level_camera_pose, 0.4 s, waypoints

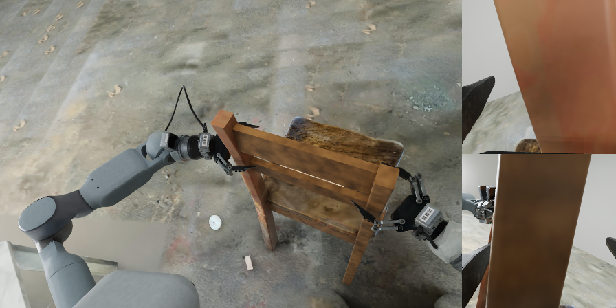R 157 638 326, -69 -17 70, 71 -34 62, 101. L -72 640 453, 96 -17 -24, -17 34 -92, 101. Camera 1419, -18 81 56, 98 21 0
R539660331431483570571466562101 L482660363596483476483534408101

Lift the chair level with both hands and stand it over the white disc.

R541659333435481573574465557061 L482658366596483480487534407061
